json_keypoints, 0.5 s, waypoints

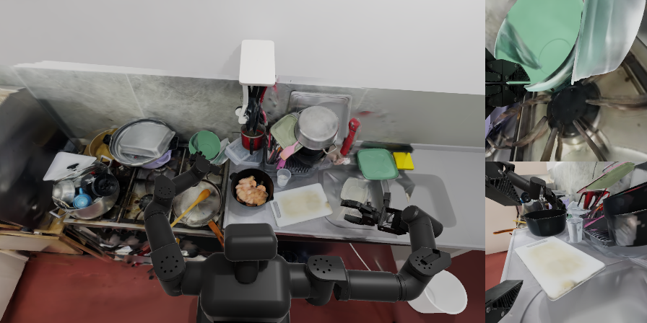R 363 -422 137, 39 81 -44, -19 -40 -90, 108. L 716 307 0, 63 27 -73, -75 45 -48, 5. Camera -154 10 1321, 54 2 -84, 4 -100 1
{"right": {"points": [316.2, -518.8, 190.1, 375.6, -396.6, 194.9, 351.2, -447.2, 79.9]}, "left": {"points": [639.9, 274.4, 87.0, 706.4, 312.5, -6.1, 725.1, 301.3, 5.9]}}

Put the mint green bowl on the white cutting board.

{"right": {"points": [316.6, -518.5, 190.6, 375.6, -396.0, 194.6, 351.2, -447.5, 79.9]}, "left": {"points": [639.9, 274.2, 87.6, 707.7, 311.0, -4.8, 722.8, 302.0, 4.8]}}
